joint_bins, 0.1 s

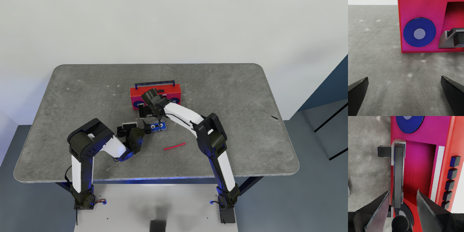R joints 43 122 98 -29 24 -64, 452 12 110, 66 6 -75, 74 12 66, 32. L joints -41 112 33 52 -45 -19, 377 131 51, 93 12 -35, 12 -99 -1, 87. Camera -199 -42 981, 56 -3 -83, -1 -100 3

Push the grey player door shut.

125 119 123 125 127 126 92 128 128 128 128 128 128 255
